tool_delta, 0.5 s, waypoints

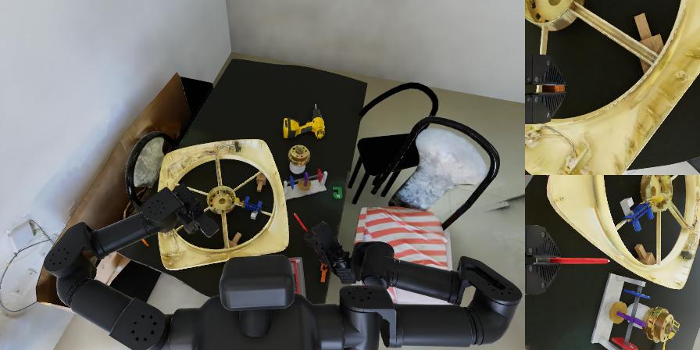R 157 1049 454, -30 69 66, 86 -11 50, 6. L -275 1049 488, -12 98 15, -71 2 -71, 8. Camera 1185, -1 82 57, 100 2 0

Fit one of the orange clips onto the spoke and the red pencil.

R588409568535518446494 L456532504502440511492
